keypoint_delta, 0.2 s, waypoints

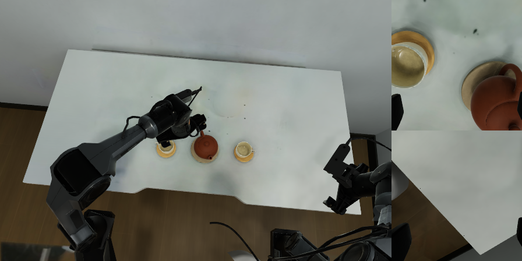R 436 745 87, 1 100 2, 65 -2 76, 99. L -36 762 269, 4 100 5, 90 -6 44, 99. Camera 872, 1 94 35, 100 -1 0

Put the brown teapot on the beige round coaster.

R500500500496500496503500503 L462488505503500500495500498
